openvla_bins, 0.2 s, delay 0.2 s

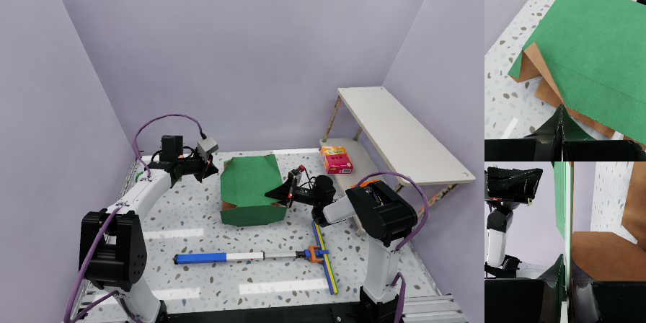R 95 121 803, -95 -22 22, 1 69 72, 3. L -96 33 807, 75 -7 65, 54 63 -56, 0. Camera 812, 0 -69 -73

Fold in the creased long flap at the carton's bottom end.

128 128 128 128 128 128 0 129 130 126 128 128 128 0
